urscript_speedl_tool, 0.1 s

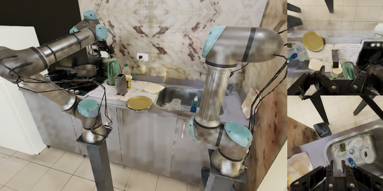R 547 443 1021, 3 100 7, -81 -2 58, 28. L -273 294 1127, 10 90 43, -96 -2 27, 87. Camera 705, 0 48 88, 100 0 0

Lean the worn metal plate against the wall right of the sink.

speedl(in_tool([0.194, 0.184, 0.061, -0.58, -0.07, 0.44]), a=5) # right
rq_move(158) # right
speedl(in_tool([0.000, 0.000, 0.000, 0.00, 0.00, 0.00]), a=5) # left
rq_move(1) # left
